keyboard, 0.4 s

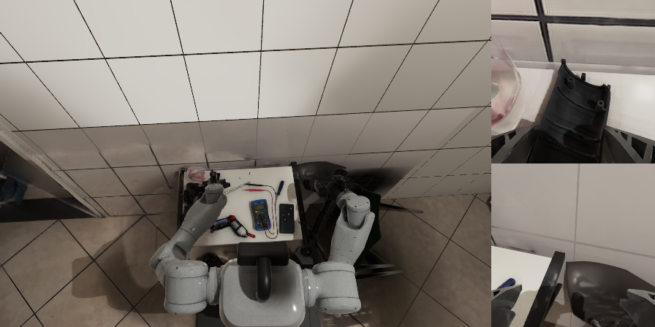R 339 1171 551, -22 58 79, 96 -1 28, 79. L -164 1365 642, -12 75 65, 99 4 13, 50. Camera 1384, 0 88 48, 100 1 0

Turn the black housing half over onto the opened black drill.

R> a22 f3 s7 i3 q3 l2 L> d1 r19 s2 x43
